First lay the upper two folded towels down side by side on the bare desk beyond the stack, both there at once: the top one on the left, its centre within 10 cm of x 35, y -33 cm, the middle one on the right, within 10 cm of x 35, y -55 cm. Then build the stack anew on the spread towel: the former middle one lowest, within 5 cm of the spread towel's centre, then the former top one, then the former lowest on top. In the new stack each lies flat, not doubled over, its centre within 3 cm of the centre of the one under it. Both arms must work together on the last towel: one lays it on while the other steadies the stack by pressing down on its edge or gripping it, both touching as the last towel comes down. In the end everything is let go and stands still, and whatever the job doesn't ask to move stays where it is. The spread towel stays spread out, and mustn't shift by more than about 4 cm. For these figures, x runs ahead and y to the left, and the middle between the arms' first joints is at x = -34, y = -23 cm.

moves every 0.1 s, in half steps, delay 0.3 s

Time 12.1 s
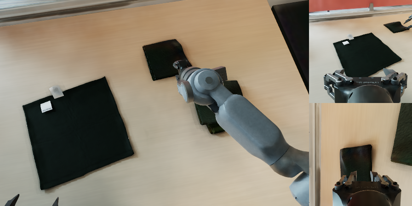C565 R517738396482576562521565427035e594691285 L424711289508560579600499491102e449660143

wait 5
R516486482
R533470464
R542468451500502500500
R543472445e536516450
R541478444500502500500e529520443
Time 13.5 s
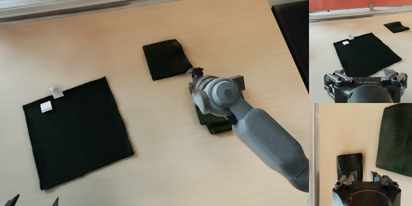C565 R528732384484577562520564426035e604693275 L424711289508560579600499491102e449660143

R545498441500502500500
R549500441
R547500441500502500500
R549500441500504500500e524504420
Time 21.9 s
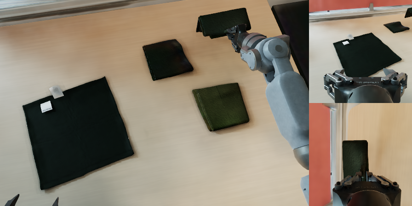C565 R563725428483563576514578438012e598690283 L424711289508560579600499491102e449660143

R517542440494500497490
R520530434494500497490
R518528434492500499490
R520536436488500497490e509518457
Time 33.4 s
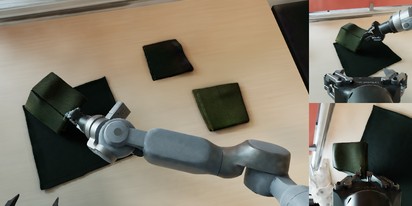C565 R430731350439564547550577460015e565686294 L424711289508560579600499491102e449660143

R556538456491498489490
R542538469491500489490
R533542474491502489490
R524542481491502489490
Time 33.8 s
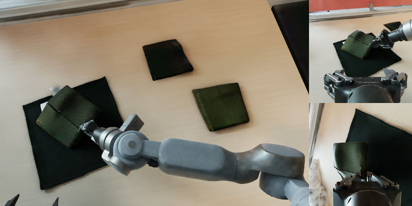C565 R441738342442568545554573458015e573688293 L424711289508560579600499491102e449660143

R520542486491500489490
R513528493495500493490
R504512498
R502498498498500498514
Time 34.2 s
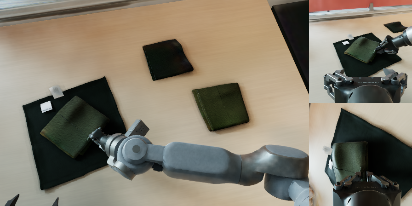C565 R446745337448575541559566454015e576688292 L424711289508560579600499491102e449660143

R504494498498500498510
R504486498500500500520e502502496
R506482499500500500513e504504497
R513464492500500500509
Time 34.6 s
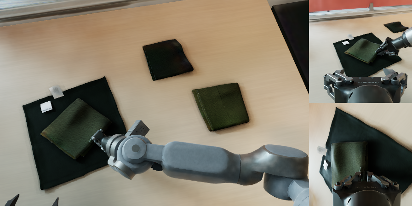C565 R447747337449577539561564453019e576688292 L424711289508560579600499491102e449660143

R518446488
R511458495
R504482500
R506502503
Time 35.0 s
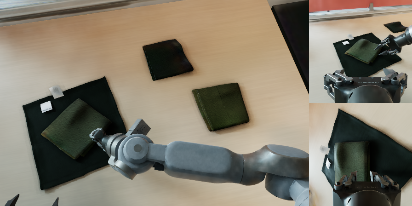C565 R449742335449577539561564453035e577688292 L424711289508560579600499491102e449660143

R506502503
R506502503
R506502503
R504502502
hold
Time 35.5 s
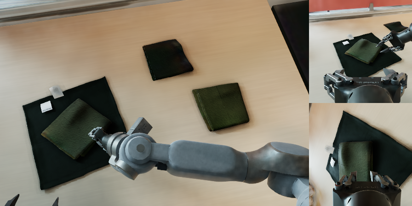C565 R449738334449576540560565454035e578687294 L424711289508560579600499491102e449660143

hold
R520490519500506500500
R538480537500512500500
R548474550500514500500
R550476550500512500500
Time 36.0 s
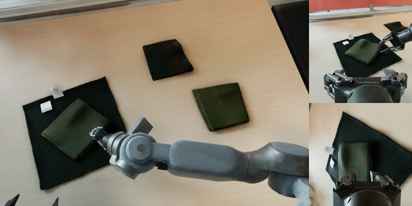C565 R450738335450577540560564453035e579687294 L424711289508560579600499491102e449660143

R551478548500512500500e524508487
R550484550500514500500e522514481
R549492544498514502500
R553496547500512502500
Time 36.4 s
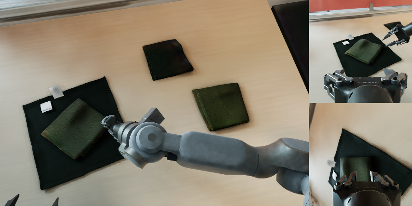C565 R460733345454577544556564448035e584685295 L424711289508560579600499491102e449660143

R555498549500512500500
R555500549500512500500
R553500549498514500500e515514480
R556502553500514500500e513516475
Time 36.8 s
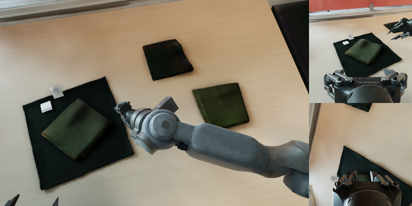C565 R470731354458576549551564443035e589686293 L424711289508560579600499491102e449660143

R553506547498512502500
R555506547498512500500
R556504551500514500500
R556502551500514500500e510508487
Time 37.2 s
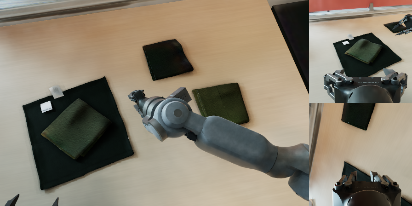C565 R481731364462576552546564439035e592687290 L424711289508560579600499491102e449660143

R556502553500514500500e506510485
R555506547498512500500
R555506547498512500500
R556504551500514500500
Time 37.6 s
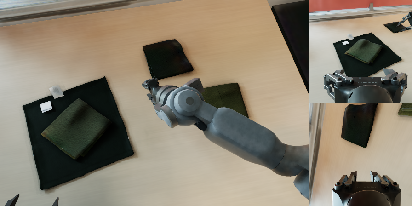C565 R492731375467576555540565435035e595687289 L424711289508560579600499491102e449660143

R556500555502514500500
R556500553500512500500e501504494
R558500553500512500500e497506494
R547520546498514502500
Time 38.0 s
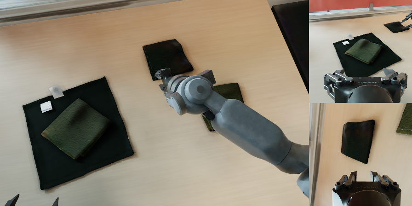C565 R502731384472577558534564431035e597687289 L424711289508560579600499491102e449660143

R534534538498514500500
R527538529498512500500
R521528525500510500500
R512526518500506500500
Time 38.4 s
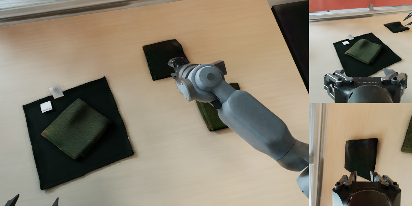C565 R513732395477576560528565429035e597687289 L424711289508560579600499491102e449660143

R501528508498504500500
R498526502
R498522502500502502500
R498520502
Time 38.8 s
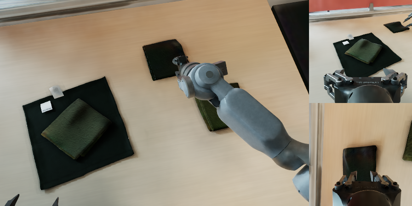C565 R516738399481576562524565427035e595688289 L424711289508560579600499491102e449660143

R498520498498502500500
R498516500
R498516502
R498514502500502500500
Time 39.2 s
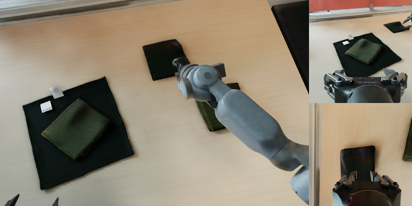C565 R516741400482576562522565427035e593689288 L424711289508560579600499491102e449660143

R496510498
R496506498
R497506496
R497504496
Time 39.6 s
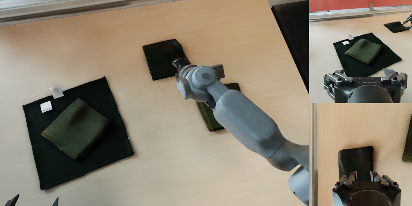C565 R516743401483576562522564427035e592689288 L424711289508560579600499491102e449660143

R497504496
R496504498
R498504498
hold
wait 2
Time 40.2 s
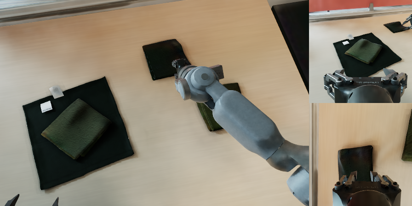C565 R516743401483577562522564427035e592689288 L424711289508560579600499491102e449660143

hold
R498510498500504500500
R497520494500506500500
R497526492
R498526496
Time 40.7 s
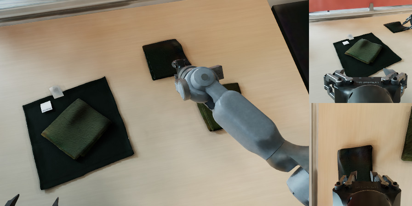C565 R516744401483576562521564427035e591689288 L424711289508560579600499491102e449660143

R500522504500502500487
R497520508498500500487
R501520506498500500468
R503518504498500500475
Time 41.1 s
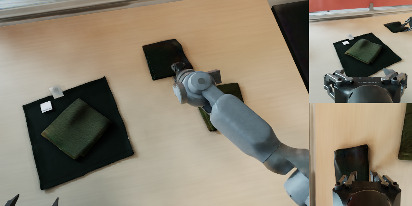C565 R515748400484576563519565427033e590691287 L424711289508560579600499491102e449660143

R502512498498500500483
R502510496496502500486
R502490496500502500486
R502468498504500500486
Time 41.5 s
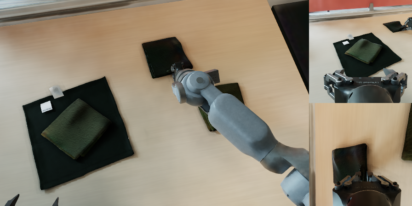C565 R515749402484576563520565427014e588691287 L424711289508560579600499491102e449660143

R499434506510500503490
R496410514512500503490
R492400529514500504490
R491394545518500504490
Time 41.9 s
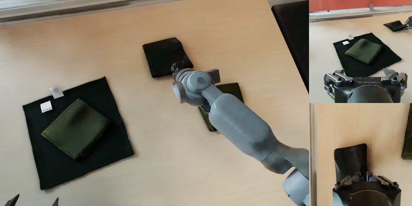C565 R515744402484574565519567428014e590690287 L424711289508560579600499491102e449660143

R489400555516500504490e483488522
R487406559516500504490e475486525
R488442537509500505490
R496478516
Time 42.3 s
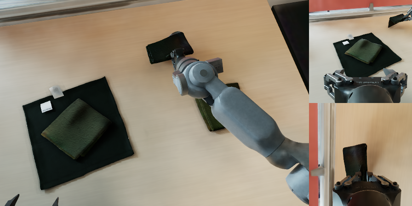C565 R514728407482568571518573434014e591688290 L424711289508560579600499491102e449660143

hold
hold
R500494502
R500494502
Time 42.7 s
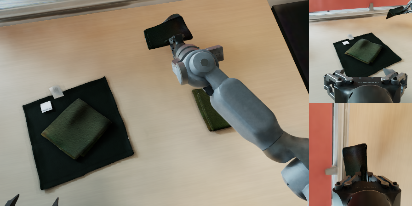C565 R512719413481564574517577438014e588687292 L424711289508560579600499491102e449660143

R498496502
R498496500
hold
hold
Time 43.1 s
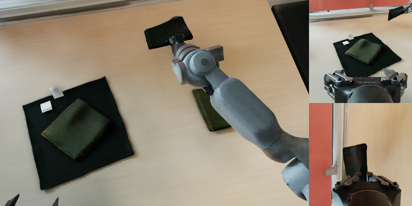C565 R512719413481564574516577438014e588687292 L424711289508560579600499491102e449660143

hold
hold
R476498483500494500490
R452496466500486500490
